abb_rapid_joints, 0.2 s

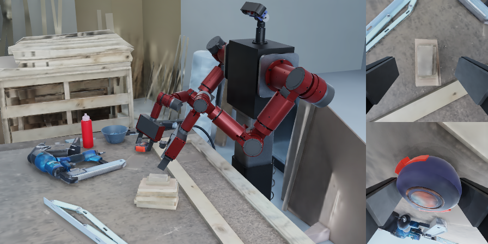R joints 136 -97 41 61 12 -88 16, 499 -267 37, 34 -8 -94, -45 86 -24, 69. L joints -120 -102 115 -98 -2 99 -4, 555 267 192, 46 -22 -86, -42 -91 1, 78. Camera 990 1675 893, -32 -88 -34, -94 34 0
T_ROB_R: MoveAbsJ [136.3,-97.5,41.3,61.1,11.5,-87.8,15.5], vmax, fine, tool0;
T_ROB_R: g_MoveTo 68.8;
T_ROB_L: MoveAbsJ [-120.1,-102.1,115.0,-98.2,-1.5,99.2,-4.2], vmax, fine, tool0;
T_ROB_L: g_MoveTo 77.9;

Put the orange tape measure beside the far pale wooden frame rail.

T_ROB_R: MoveAbsJ [136.3,-97.5,41.2,60.6,11.6,-87.3,15.5], vmax, fine, tool0;
T_ROB_R: g_MoveTo 64.2;
T_ROB_L: g_MoveTo 77.5;
